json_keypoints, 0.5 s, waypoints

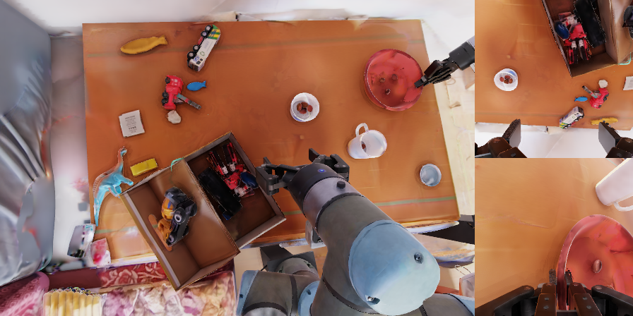R 578 -199 45, -28 63 -73, 23 78 58, 11. L 374 446 430, 48 0 -88, 2 100 1, 88. Camera 335 601 964, 10 -11 -99, -19 -98 9
{"right": {"points": [612.4, -274.6, 132.0, 574.9, -211.5, 35.8, 581.9, -187.3, 53.9]}, "left": {"points": [316.7, 445.2, 535.6, 375.3, 499.5, 431.1, 373.6, 392.0, 429.6]}}

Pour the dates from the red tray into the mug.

{"right": {"points": [608.8, -248.9, 189.5, 572.8, -181.6, 96.4, 577.3, -165.8, 108.2]}}
